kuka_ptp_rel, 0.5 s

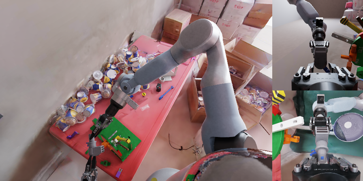R joints -109 -51 48 102 -23 29 42, 448 -33 230, 7 91 -41, -10 42 90, 24. L joints -1 -35 87 -100 32 -4 -69, 402 28 195, 44 -80 40, 9 -41 -91, 41. Camera 149 61 906, 34 -50 -80, -82 -57 0

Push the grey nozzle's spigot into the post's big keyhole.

R: PTP_REL {A1 0.00, A2 0.00, A3 0.02, A4 0.05, A5 0.01, A6 -0.09, A7 -0.10}
R: GRIP(0.0)
L: PTP_REL {A1 1.58, A2 -0.39, A3 -3.20, A4 -0.17, A5 0.21, A6 -0.26, A7 2.13}
L: GRIP(41.5)
